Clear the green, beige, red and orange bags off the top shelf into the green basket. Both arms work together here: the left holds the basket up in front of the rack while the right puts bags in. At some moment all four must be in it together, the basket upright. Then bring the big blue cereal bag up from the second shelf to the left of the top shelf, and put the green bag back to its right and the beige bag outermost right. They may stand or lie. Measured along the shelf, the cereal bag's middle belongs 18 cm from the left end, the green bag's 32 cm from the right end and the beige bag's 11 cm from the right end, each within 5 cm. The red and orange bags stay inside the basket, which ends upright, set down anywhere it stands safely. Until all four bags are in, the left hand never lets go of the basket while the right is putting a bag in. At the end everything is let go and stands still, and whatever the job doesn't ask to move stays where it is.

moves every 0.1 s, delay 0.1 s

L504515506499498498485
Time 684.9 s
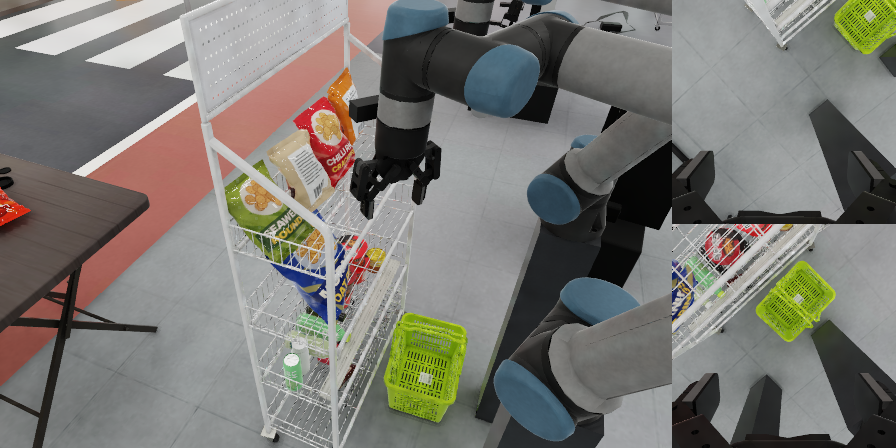C539 R572617519497600500591502542085 L523618404498600499590502545085

L507531513499496496485
L513552521498494494487
L515561524498493493500
L519567526496493492500
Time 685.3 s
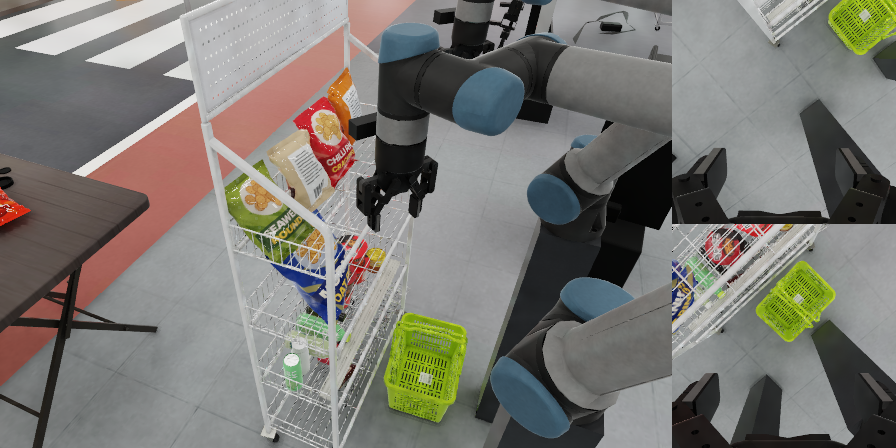C539 R572617519497600500591502542085 L526632410503600498587498550070

L519568526496493491500
R484504496500505502500 L521568526496493492500
R468508492500511503500 L522568525496492492500
R447513486500518505500 L524567524495492493500
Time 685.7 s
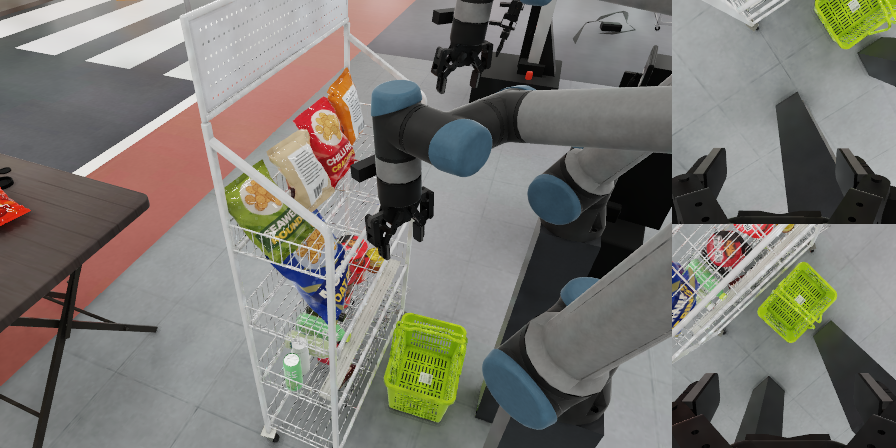C539 R569618519496600500592503539085 L532653419512599495582493557070

R438516484500521506500 L525568523495491492500
R431518482499523507500 L526567522495491493500
R431518482499523508500 L526567522495491493500
R431518482499523507500 L527566522495491494500
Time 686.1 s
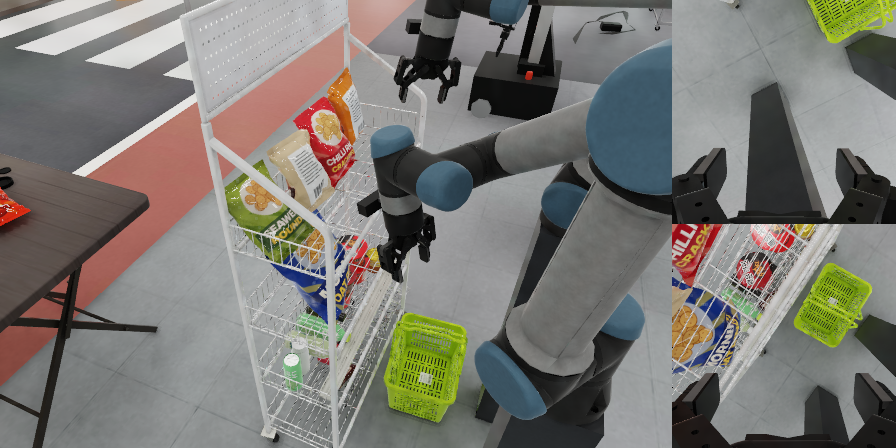C539 R547623514488599502599511513085 L540677428522597492574489566070

R431518482500523507500 L527567523496491494500
R431518482500523507500 L526566524497491495500
R431518482500523507500 L524566526497491495500
R432518483500522507500 L522565527497491496500
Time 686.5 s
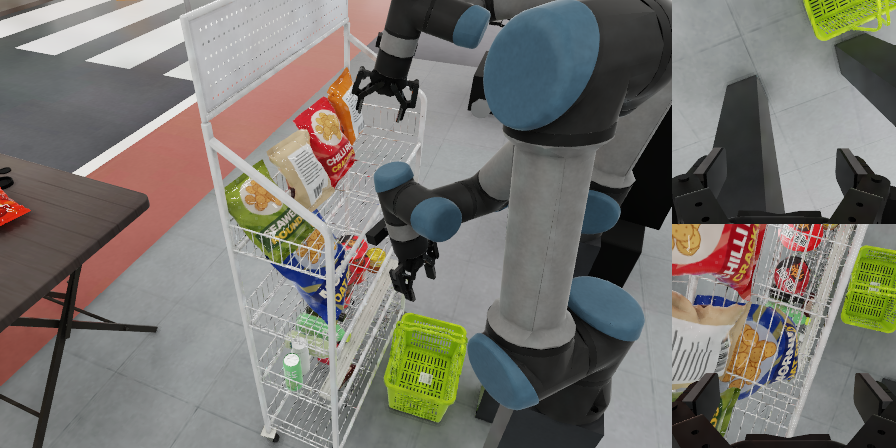C539 R521629507480598507597521484085 L549701438529595491565487575070

R432518485500522506500 L522565528497491496500
R436519492500518505500 L520564529498491497500
R438519499499514504500 L519564531498491497500
R444519507499508503500 L517564532498492499500
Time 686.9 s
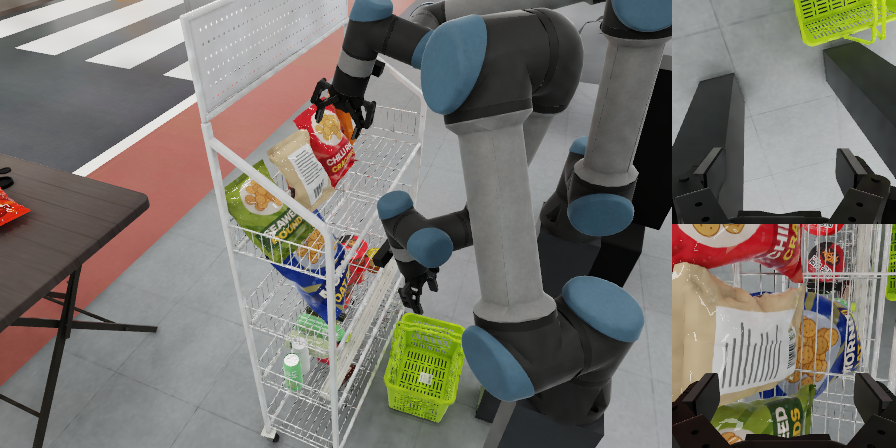C539 R494636504475596513587528459085 L557727451534594493554486583070

R448518512500505501500 L516564532498493499500
R461515513 L515564533498494501500
R469512512 L515563534498494501500
R485507506 L515562536498494503500
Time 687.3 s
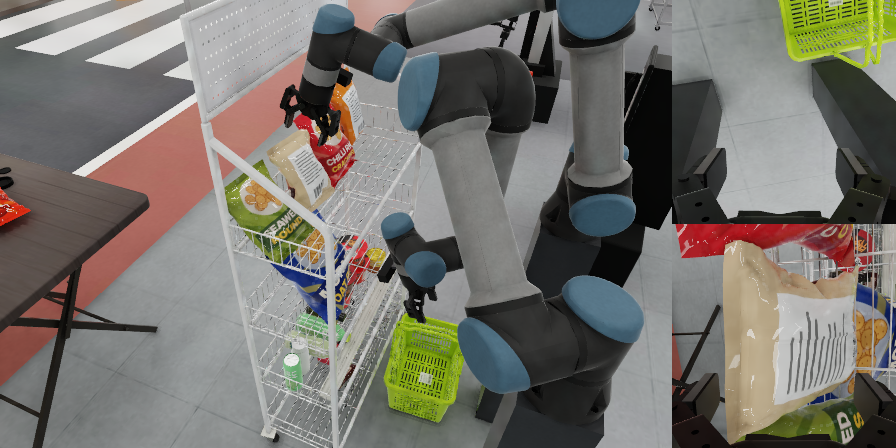C539 R478641508474596514584530455085 L562750464534594494547488587070

R494505503 L514561537498494503500
R502503500 L515560539498494504500
R501503500 L515559541497495505500
R501502500 L516557542497495506500
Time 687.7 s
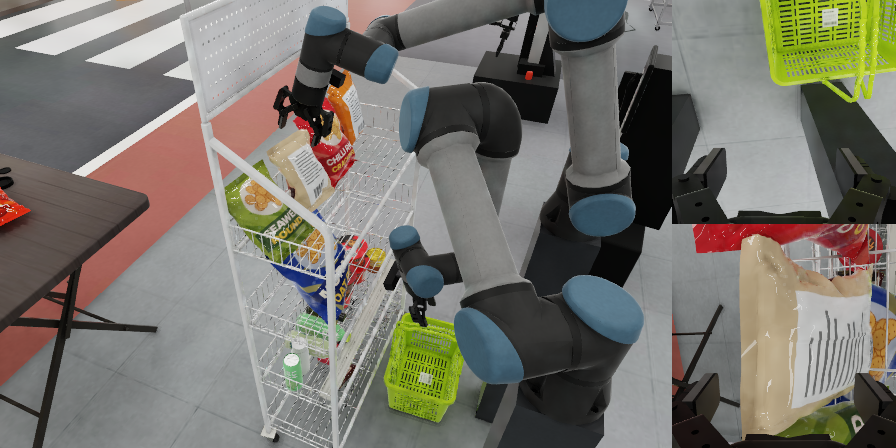C539 R477642509474595514584530455085 L566769477531595495542491591070

R502502500 L516556544497496506500
R502502500 L518555543498496506500
R502502500 L519554544498496506500
R501502500 L521555542499497506500
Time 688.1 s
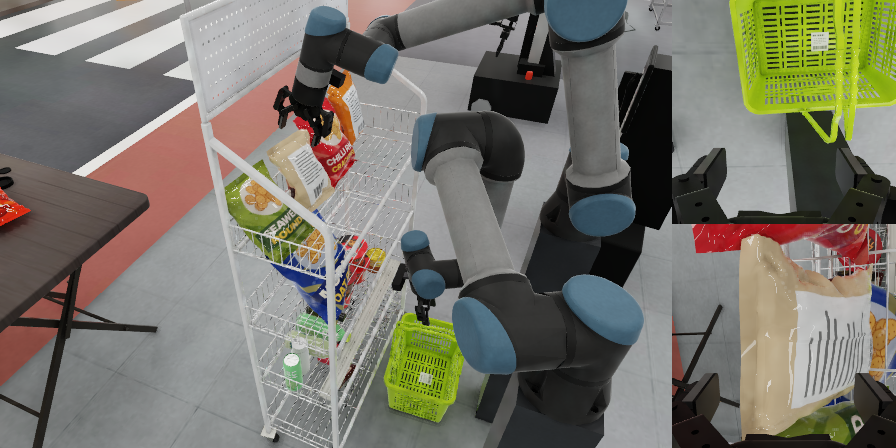C539 R477642509474596514584530455085 L572788494524597494537496593070

R501502500 L521556541499497505500
R501502500 L520555533499498504500
R501502500 L518553528499498504500
R501502500 L514544516499499503500
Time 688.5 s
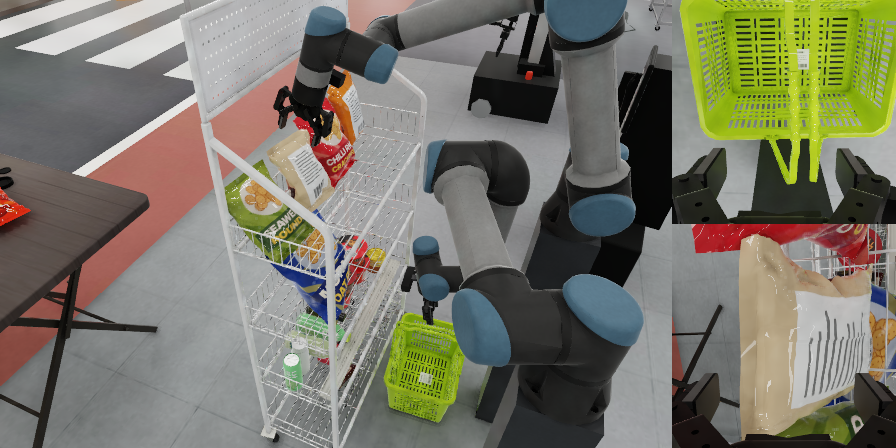C539 R477642509474596514584530455085 L579808509518598495534499594070

R501502500 L510536509
L505520500
L502510498
L501502495
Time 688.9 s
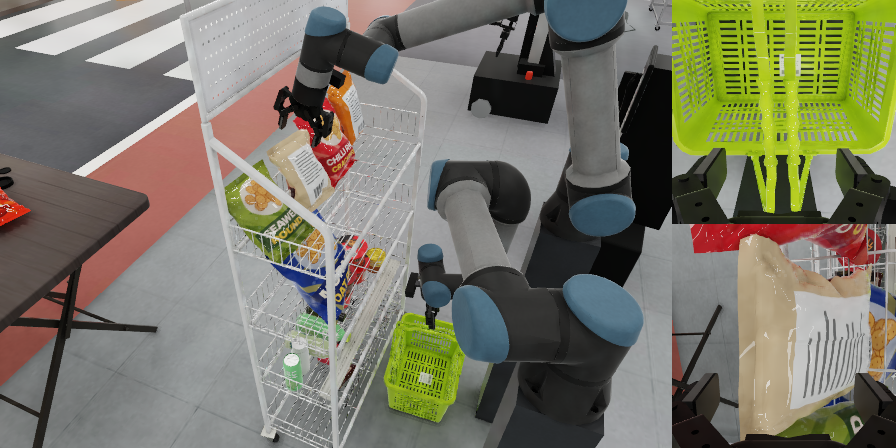C539 R477642509474596514584529455085 L582819514516599495533499594070

L501502496
L501501497
L500501498
L500501497
L500501497
L500501498
L500501498
L500501498
L500501497
L500501497
L500501498
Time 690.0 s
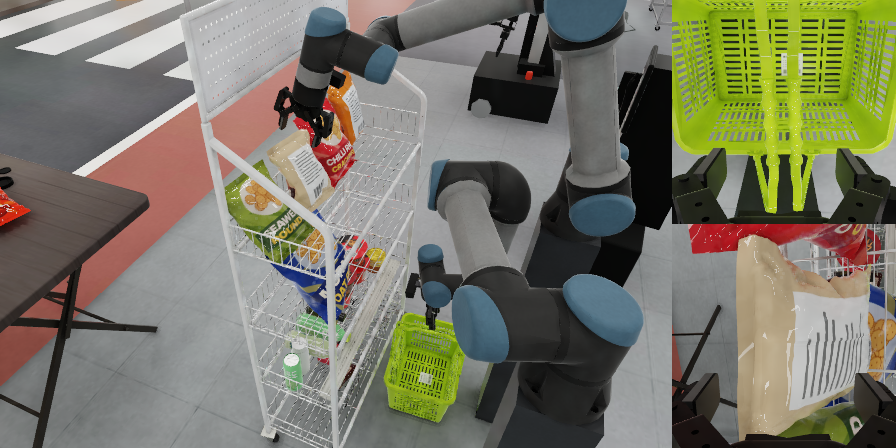C539 R477642509474596514584529455085 L582819513516599495533500594070

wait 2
L499517500
L498532501
L498544502
L498543500
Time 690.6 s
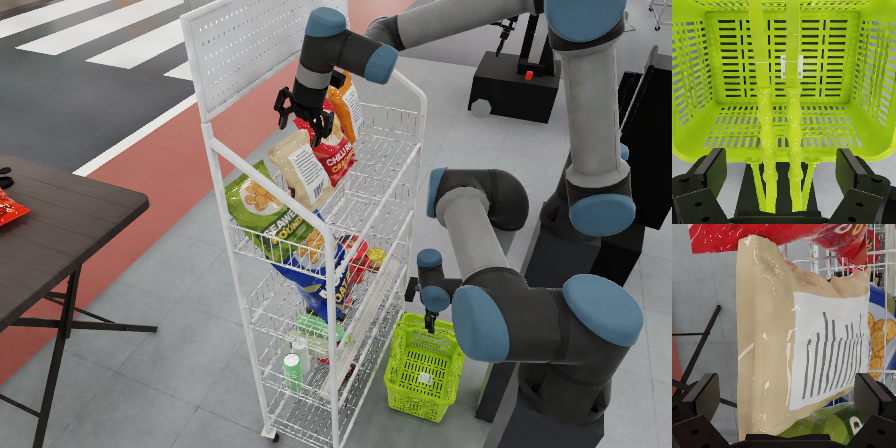C539 R477642509474596514584529455085 L582826514516599495533500594070

L498539499
L498533499
L498519499
L499508499
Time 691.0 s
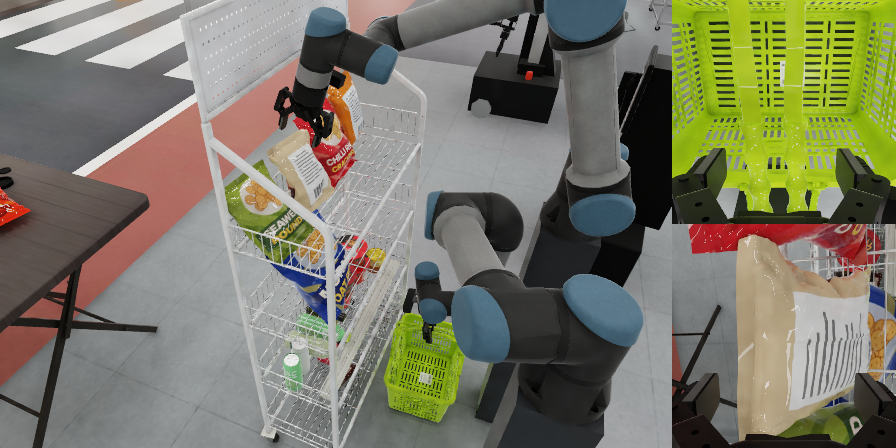C539 R477642509474596514584529455085 L582840514516599495533500594070

L499501498499500500460
L499501498499499500460
L499500499500499500460
L499500499500500500460
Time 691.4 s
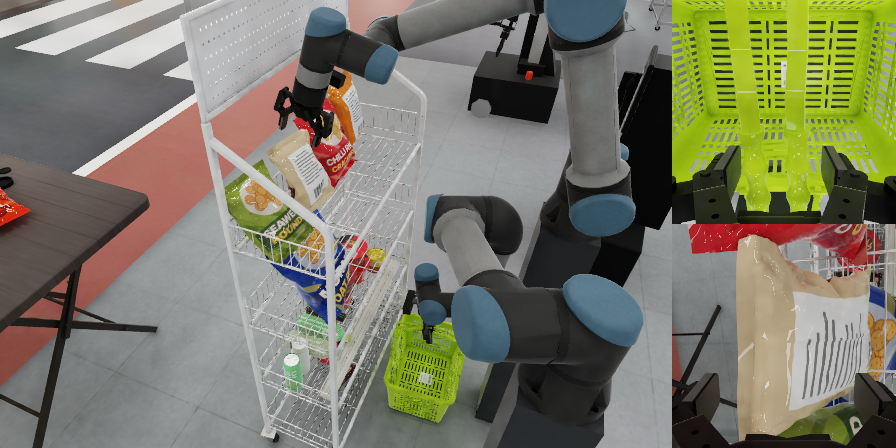C539 R477642509474596514584529455085 L582840514516599494533500594044

L499500499500500500464
L499500499500500500473
L499500500500500500488
L499500499500500500493
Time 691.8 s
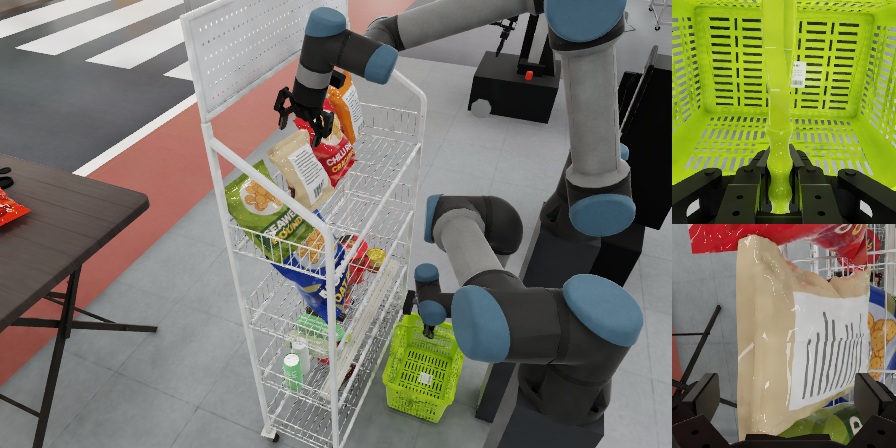C539 R477642509474596514584529455085 L582840514516599494533500594007

L499500500500500500494
L499500499500500500494
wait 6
R499507504
R497515507
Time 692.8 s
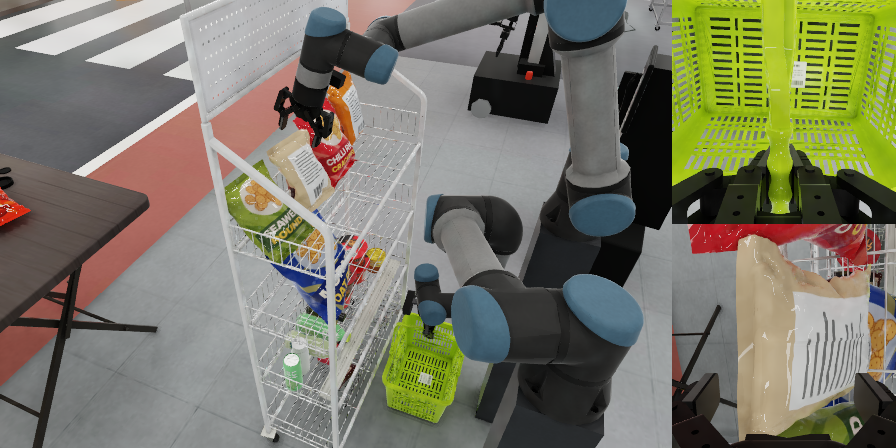C539 R477643509475596514584529455085 L582840513516599494533500594006

R496522509
R496522509500501501500
R496520509 L499488499
R496518508 L498476498
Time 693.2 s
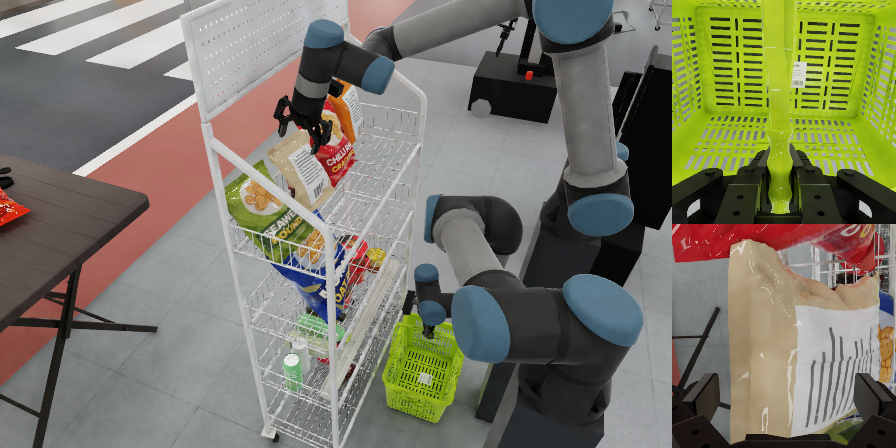C539 R476650512474596514584529455085 L582840513516599494533500594006

R497511505 L495460492
R499505502 L493454489500501500494
R509494495497500495500 L489445478500502500494
R519488490494500490500 L486441471501503500494
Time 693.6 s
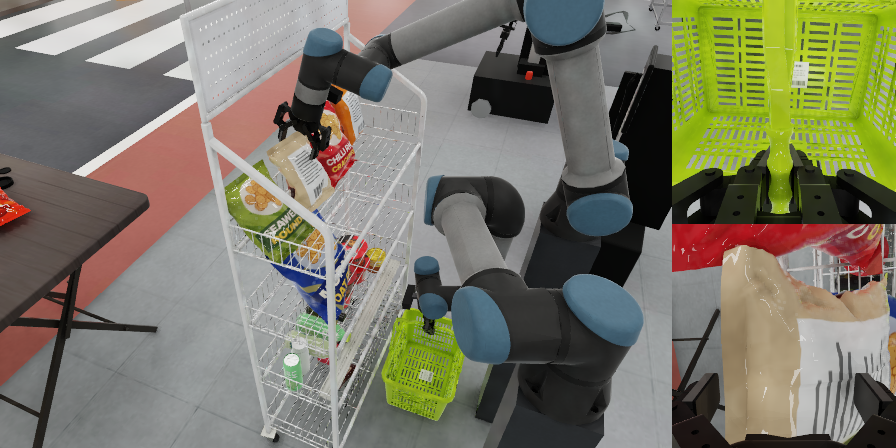C539 R476654513476596513584528454085 L580825507516598492534502594006

R521484488493500487500 L482439463
R517485491494501489500 L480440461501503500494
R519488489495501490487 L478441458
R524490486494500490487 L478441457501503500494
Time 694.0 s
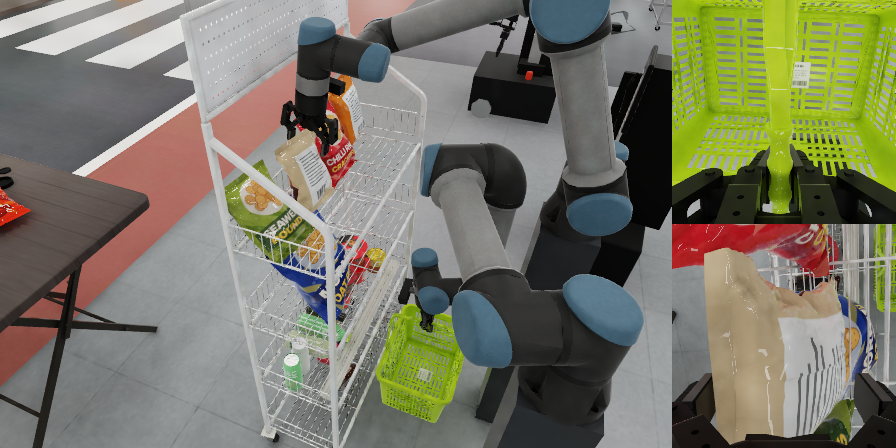C539 R484650509492600505587509452084 L572803492516598492537502593006

R519498488495500492478 L478442458
R509505493497500495490 L478442458
R501505498499500499491 L478441459501501500494
L478440460
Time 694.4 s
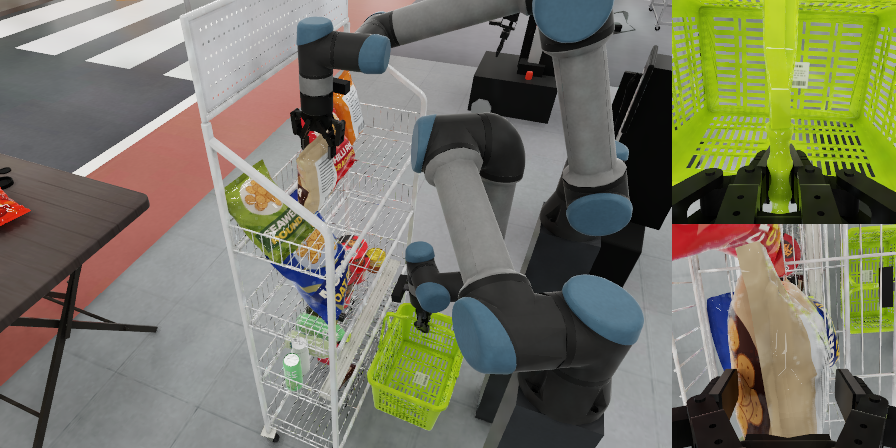C539 R489652506501600500587499452062 L564783475516598492539501592006

R499497500500500501460 L479438462501502499494
R499497500501500501460 L479437463
R499497500501500501460 L480436465
R499497500501500500460 L481435466
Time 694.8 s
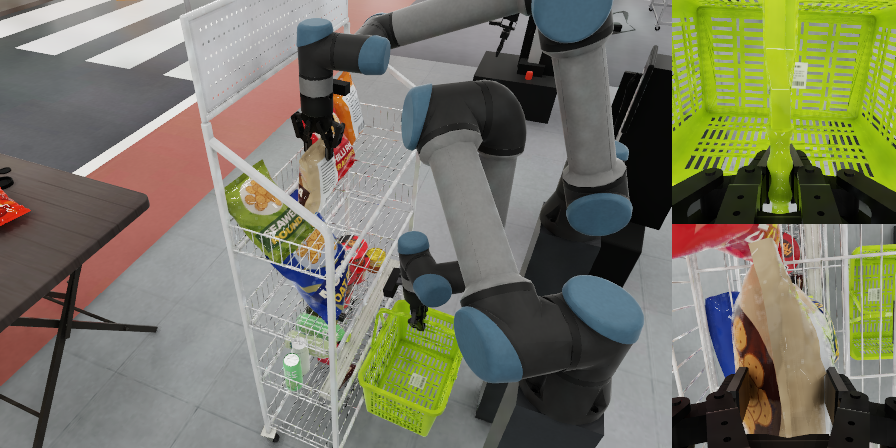C539 R489652506500600500588500452045 L558763462517598492540500591006

R499498500500500500460 L483432469
R499498500500500500460 L484431471
R505485497500500501460 L487429474
R512472494 L489429475
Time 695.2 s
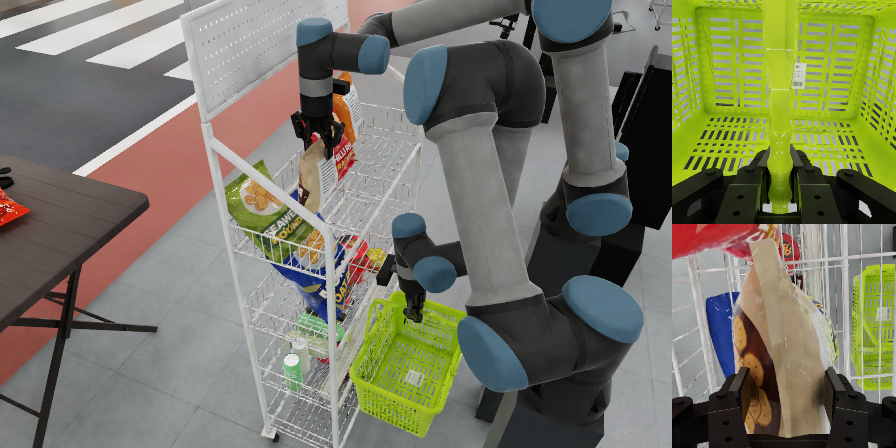C539 R490652506501600500588499452044 L552739450517598492540500591006

R529466490500496501490 L492428477
R540470489500491502490 L493428477500499500494
R557482493499478504490 L494426480
R566490498499468506490 L494425483
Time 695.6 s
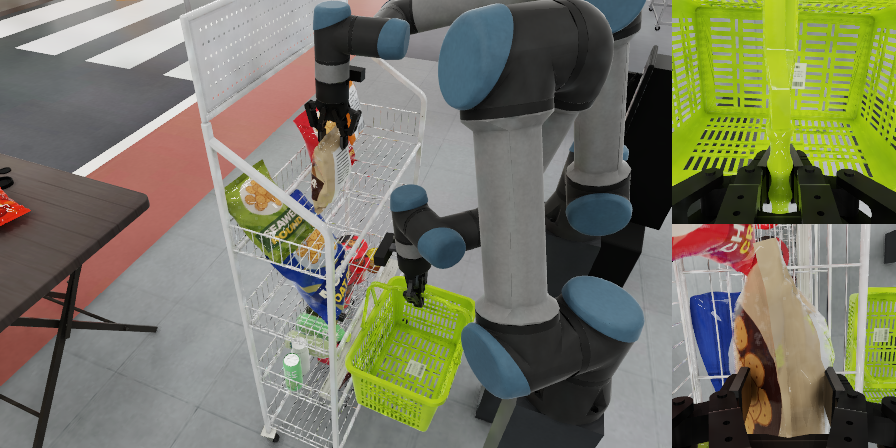C539 R503641502499600499592501461044 L548710440517598492540501592006

R571497498498461507490 L494425486501499501494
R569497495498460507490 L494425488
R562499485498460507490 L495431490
R557501478498460507490 L496437492
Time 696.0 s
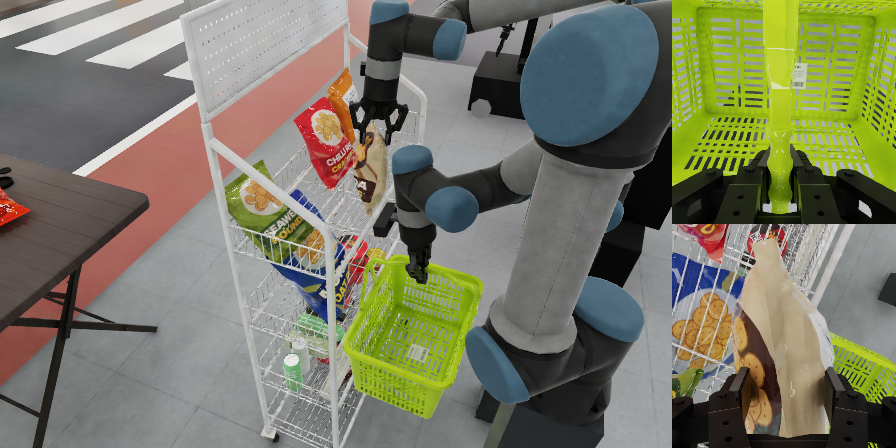C539 R529642500493600493599508511044 L547683435516598492539501592006

R547503464498460508490 L497452493
R541505457498460508490 L498461494
R536507450498460507490 L499480498
R535507448498460507490 L499490501
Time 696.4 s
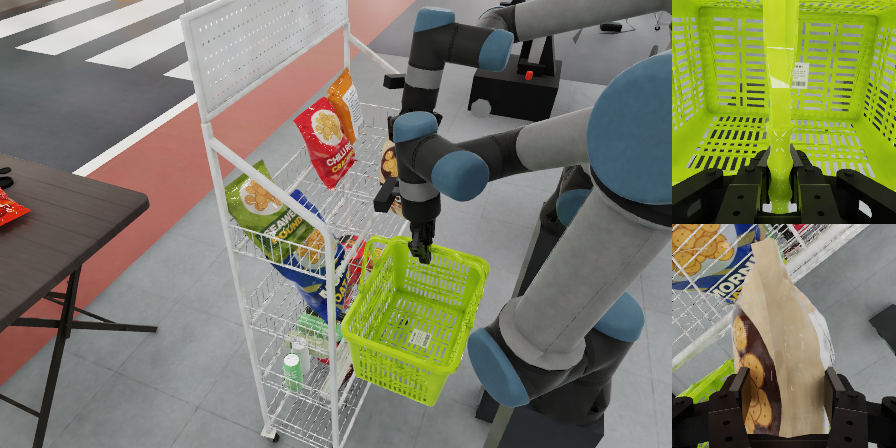C539 R545644486490598486580517557044 L546669432516598492539501592006

R533507449498462507490 L499498502
R532506451498464507490 L499498502
R525505463499472505490 L499498502
R519503471499479504490 L499498502
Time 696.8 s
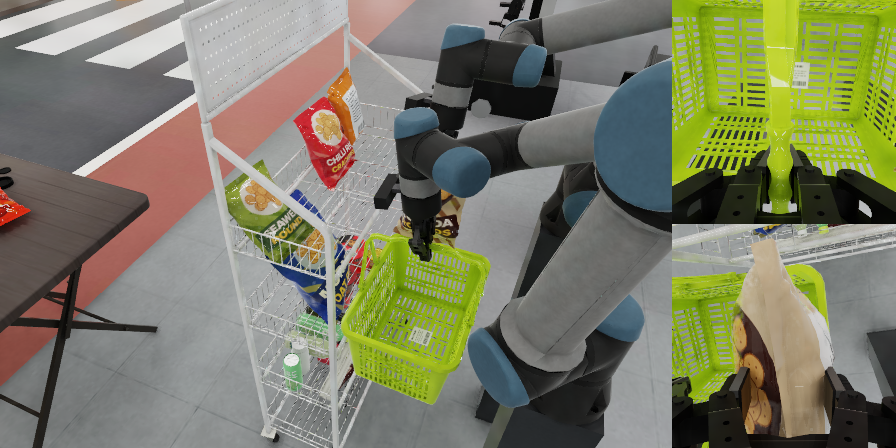C539 R555647470490597479550523583044 L546669432516598492539501592006

R509501486500489502490 L499498502
R504499493500495501490 L499498502
L499499501
R499498499
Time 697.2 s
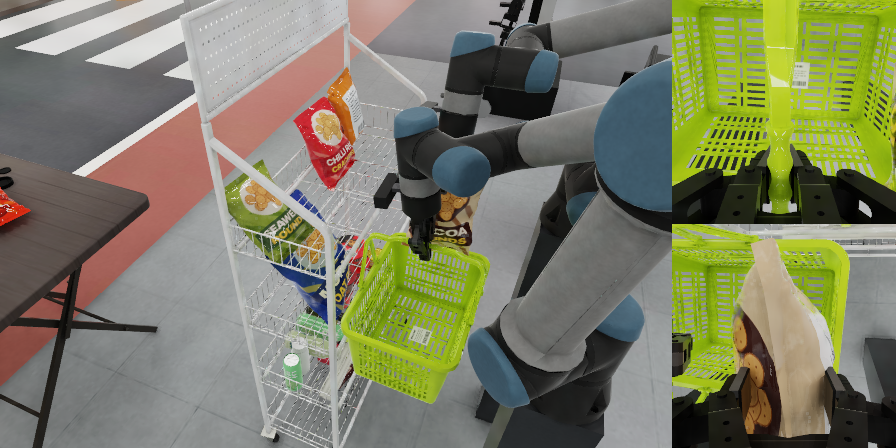C539 R559648465491597477538524589044 L546668432516598493539500592006

R499498499
R499498499
R499498499
R499498499
R499498500
R499498500
hold
hold
R499498501
R499498501
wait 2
R500515499500501501490
R500530497500502502490
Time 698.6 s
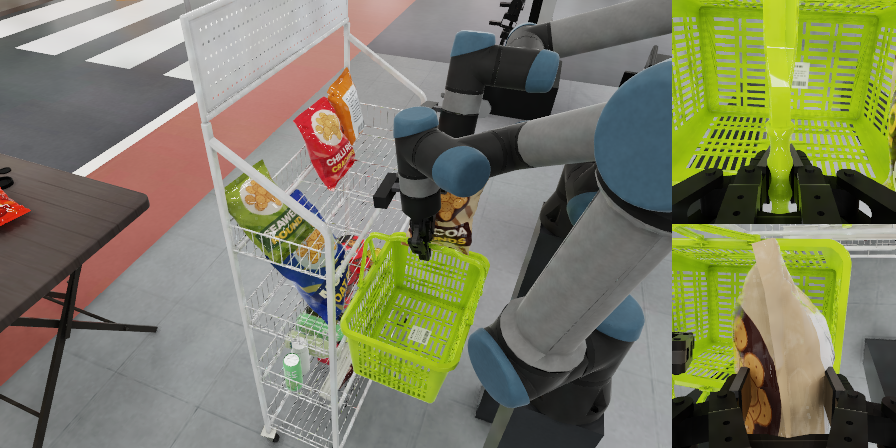C539 R559648465490597477537525589044 L546668432516598493539500592006

R500548495500503502490
R500553494500503502490
R501549494
R501540494
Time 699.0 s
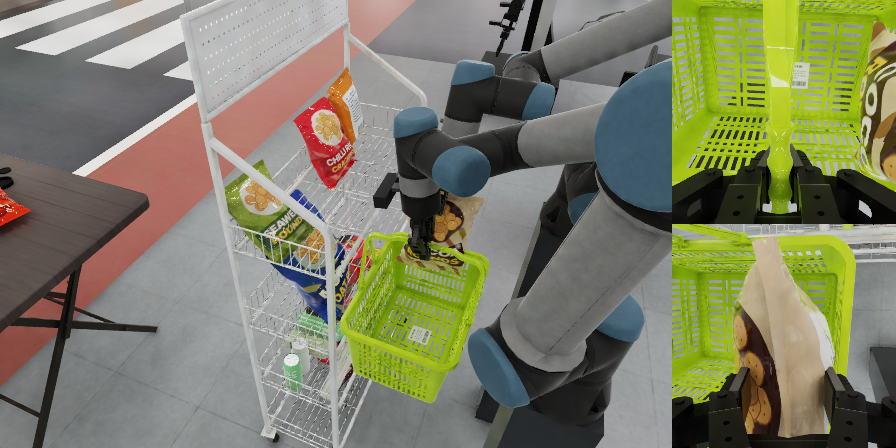C539 R558664464487597478540525588044 L546668432516598493539500592006

R500532494
R500530494501500499490
R499538491505500497490
R498548488509500495490
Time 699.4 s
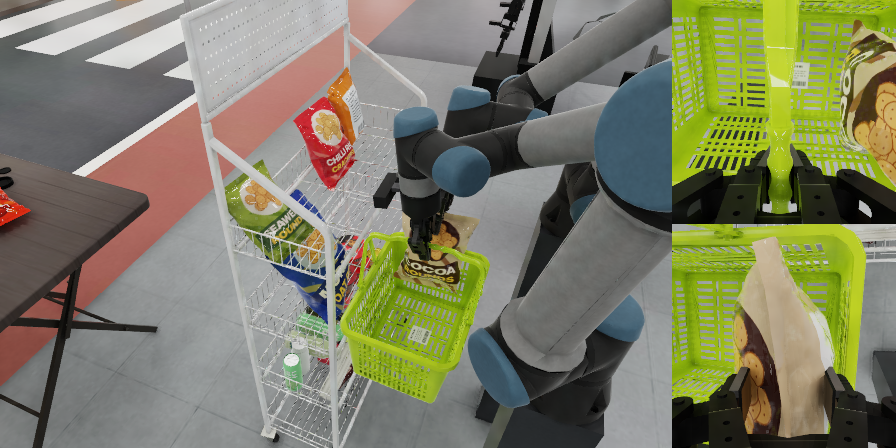C539 R558675462487597479540524588044 L546668432516598493539500592006

R498552488510500495490
R499547491508500495490
R500536495506500497490
R501530496504501497490
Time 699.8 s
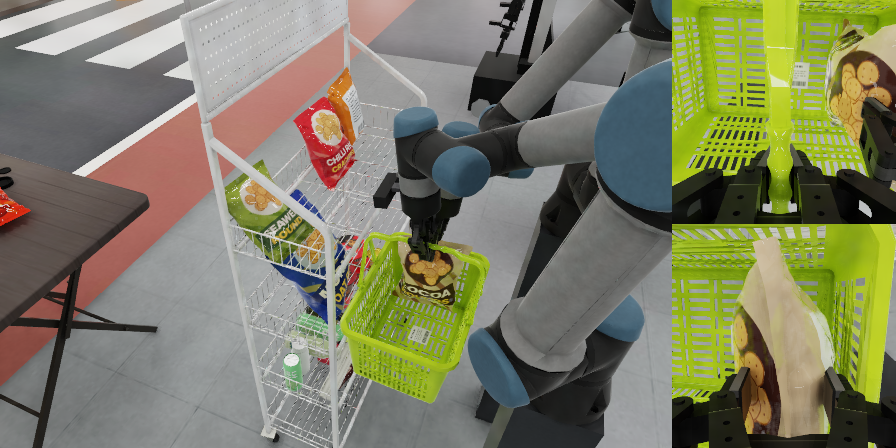C539 R556692458492599490541512590043 L546668432516598493539500592006

R501517498
R501509499
R501501500500499500514
R501500500500499500512
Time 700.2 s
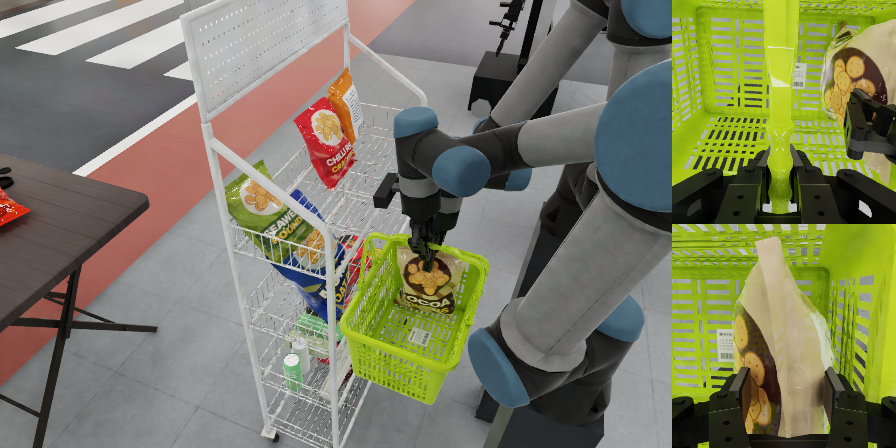C539 R556698458494600493542509590043 L546668432516598493539500592006

R501500500500500500512
R501501500500500500507
R502485501498500501500
R503468502496500501500
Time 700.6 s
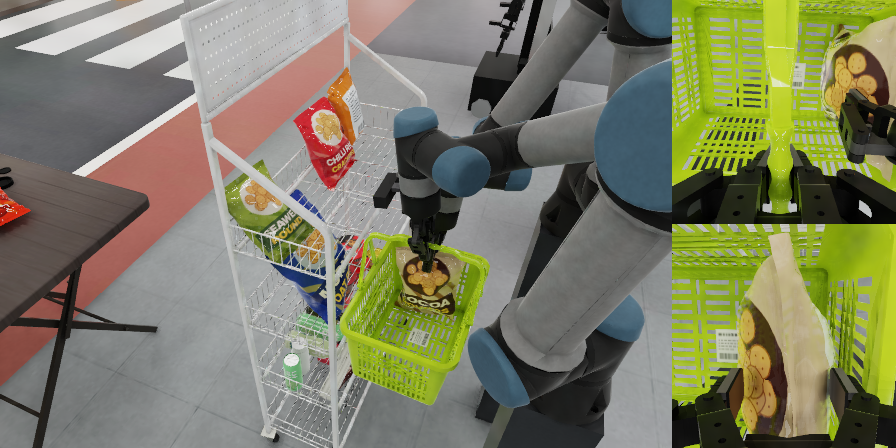C539 R556697458493599492541510591055 L546668432516598493539500592006

R504458506493500503500
R505460508492500503500
R505467510492500504500
R506472510493500503500
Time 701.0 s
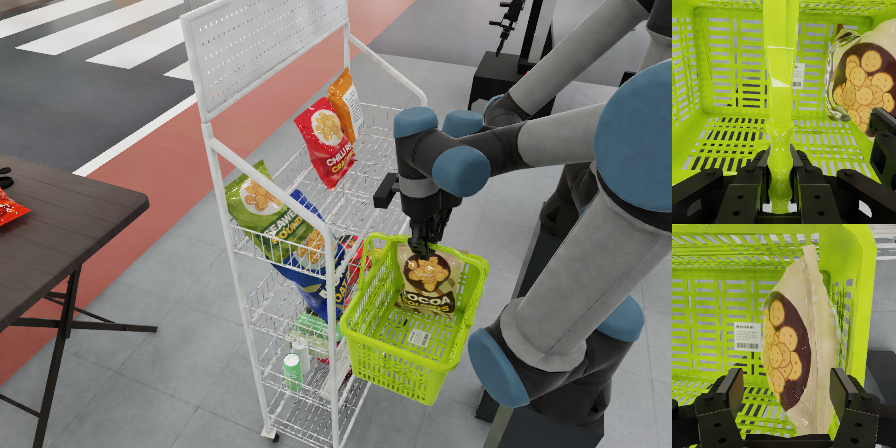C539 R557681460489598483541520589056 L546668432516598493539500592006

R508469515493500503500
R510460520493499503500
R507458534497495503530
R502462545501490503530
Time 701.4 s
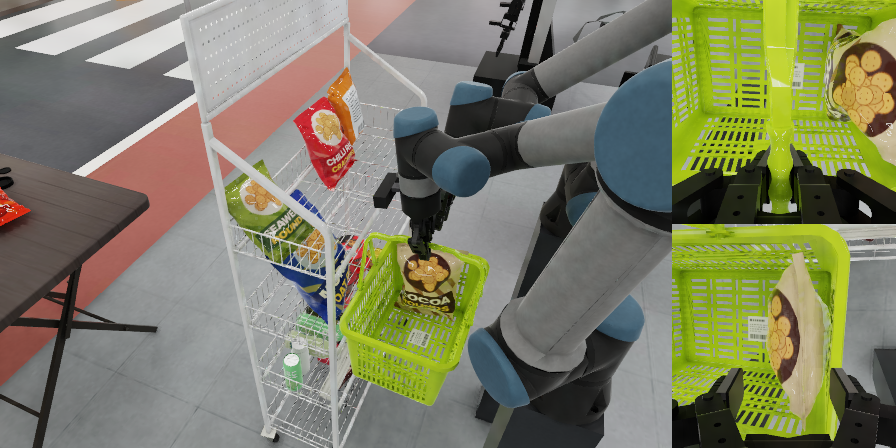C539 R560668467486596475538528588057 L546668432516598493539500592006

R498467559506485503528 L501500501503500499494
R496469566508482503516 L501500501506500498494
R494470571510480503500 L501500501508500497494
R493471571510480503500 L501500500507500497494
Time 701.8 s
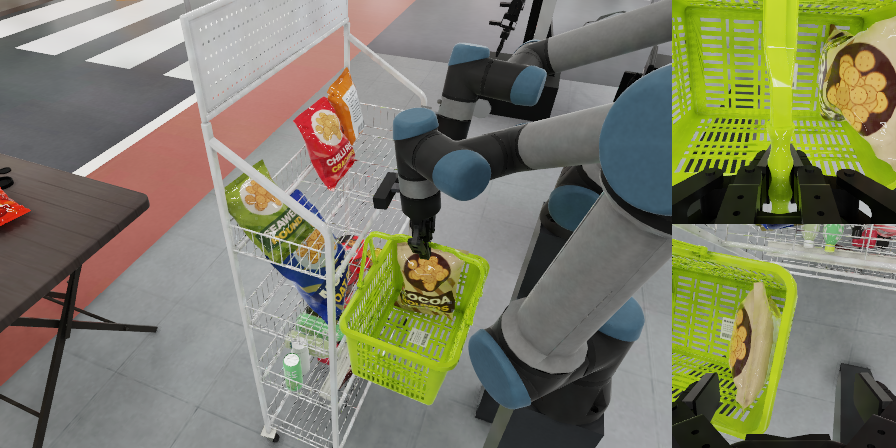C539 R559658487487597480520522595085 L546668433517598498539495592006

R493471571510480503500 L501501500507500497494
R494471571510480503500 L501501500507500496494
R494471571509480503500 L501501499508500496494
R494471570509480503500 L501501499508500496494
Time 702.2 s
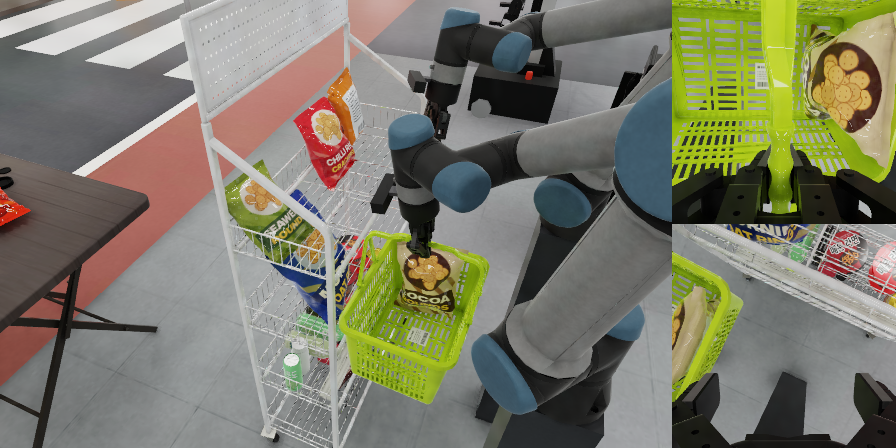C539 R557646516487599491491508599085 L546668434522597508538484591006

R491473570510478503500 L501502499507500497494
R489475571511476503500 L501502499507500497494
R482480571513472504500 L501502499507500496494
R476483571514469505500 L502502499507500496494
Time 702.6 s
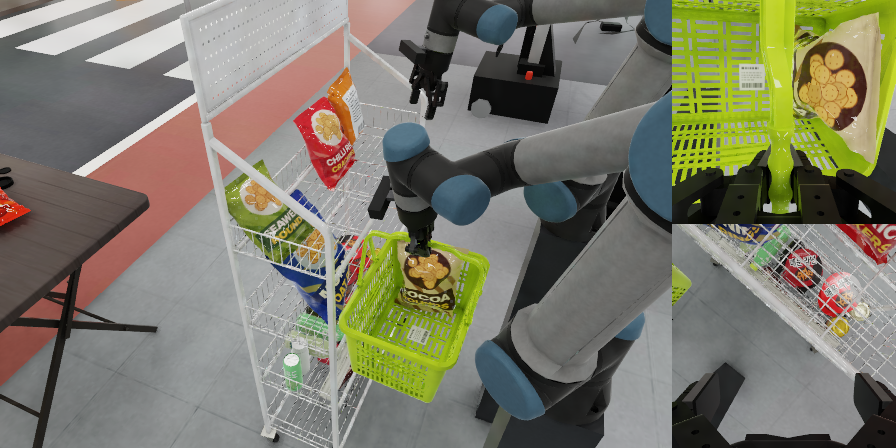C539 R553636541484599500462494592085 L546668434525595518538473589006

R468490566515466506500 L501502499504500497494
R464494562515465507500 L501502498
R460499556515464507500 L501502498
R458501554515464507500 L501502498
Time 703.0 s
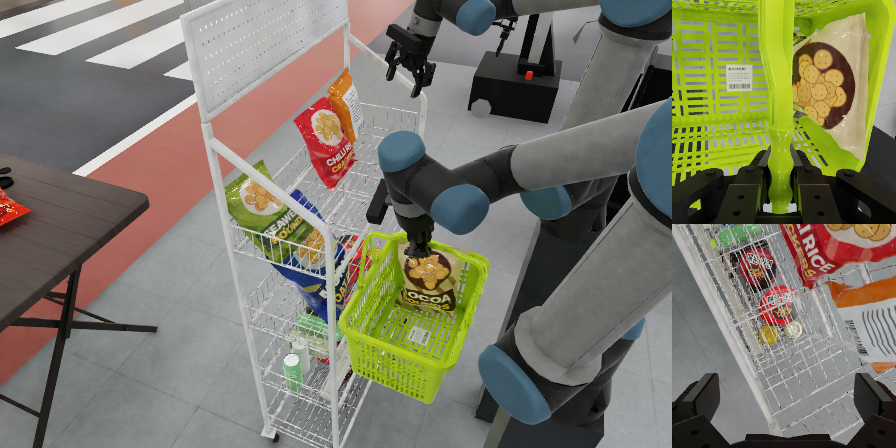C539 R542633561475596508431476569085 L546668435528594521537469588006

R454505549513469505500 L501501498
R451508545511475504500 L501501498
R449512537506485503500 L501502498
R450514530504491502500 L501502498
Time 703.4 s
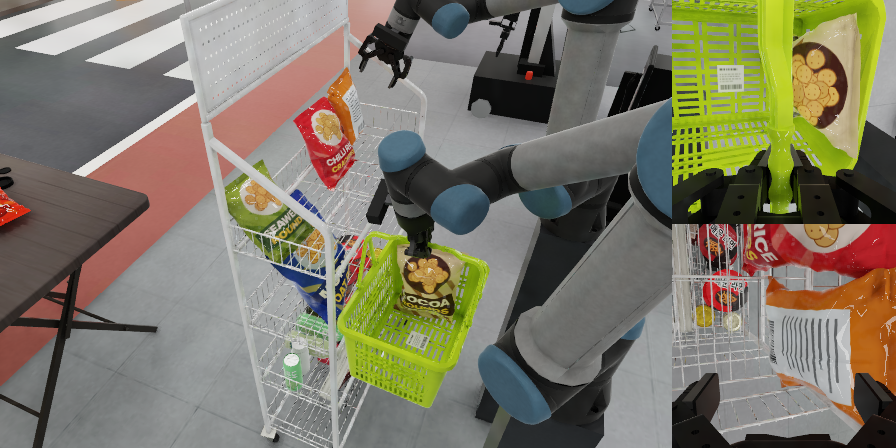C539 R525635579465593512414463535085 L546668434528594521537469588006

R458513520501497501500 L501502498
R467511514 L501501498
R482506507 L501502498
R492504503 L501502498
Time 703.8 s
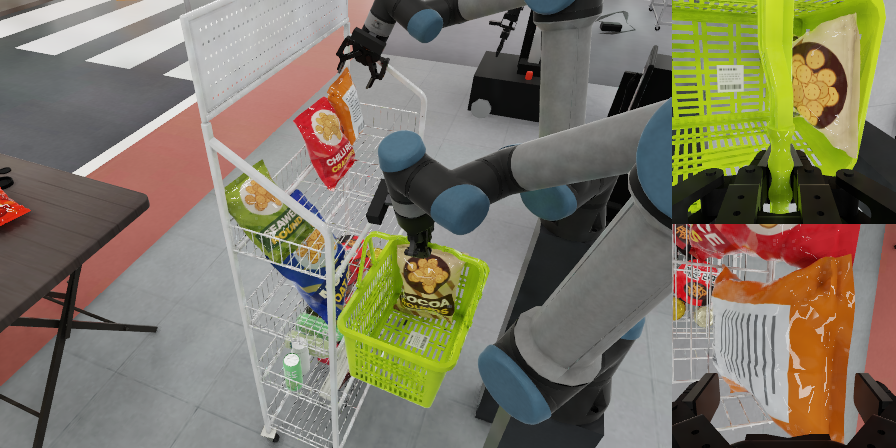C539 R510639587463592512413461529085 L546668434528594521537469588006

L501502499
L501501498
L501501498
L501501498
L500502499
L500502499
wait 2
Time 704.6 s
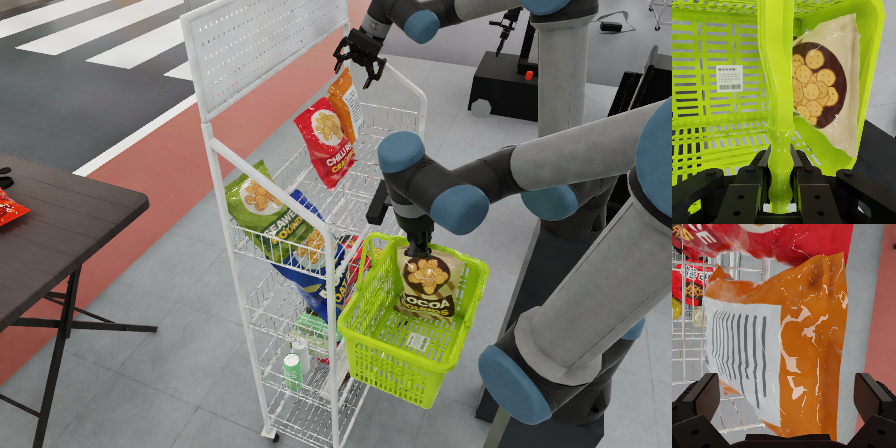C539 R510639587463592512413461529085 L546668434528594521537469588006

hold
R495507501500503500500
R490513503500506500500
R488520503500505500500
R491522503
